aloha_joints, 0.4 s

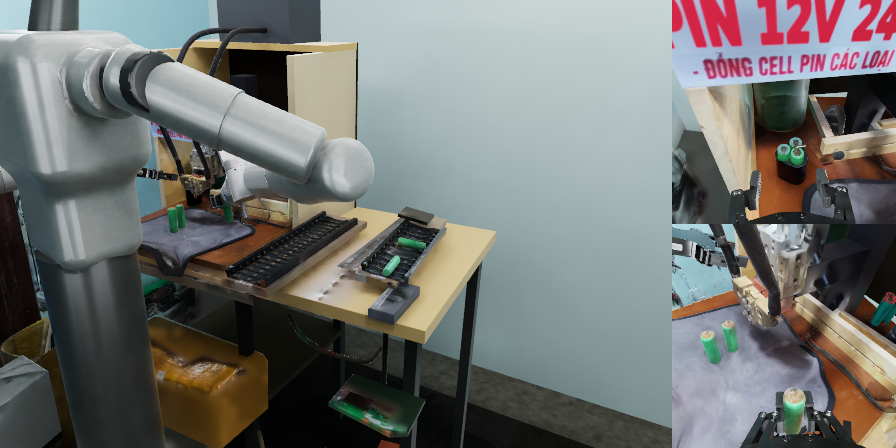R joints 52 52 -94 -122 51 13 -12, 334 31 100, 42 78 -47, 90 -43 10, 18. L joints 44 12 -16 -134 -21 22 2, 364 324 107, 94 7 -34, 7 -100 0, 56. Camera -418 -939 515, 71 60 -36, 65 -76 0
[0.776, 0.210, -0.279, -2.333, -0.361, 0.377, 0.043, 0.80, 0.908, 0.899, -1.638, -2.126, 0.886, 0.227, -0.217, 0.26]

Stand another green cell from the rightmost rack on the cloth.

[0.776, 0.210, -0.279, -2.333, -0.361, 0.377, 0.043, 0.80, 0.635, 0.616, -1.622, -2.008, 0.739, 0.078, -0.471, 0.00]
